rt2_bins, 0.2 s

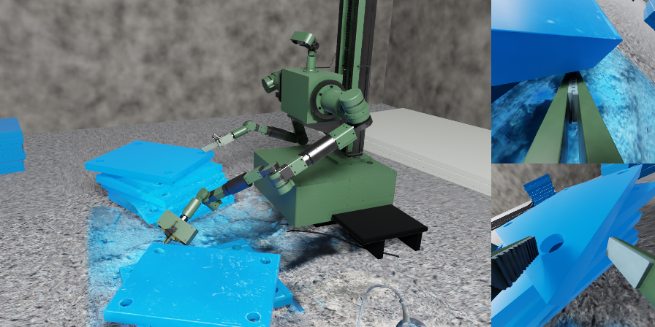R 397 -394 245, 93 1 -37, -11 -94 -31, 86. L 756 240 60, 71 29 -65, 60 -72 34, 0. Camera 938 1742 965, -32 -88 -34, -94 34 0

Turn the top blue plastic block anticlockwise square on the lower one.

0 128 128 128 128 128 128 0 135 133 129 127 127 132 255
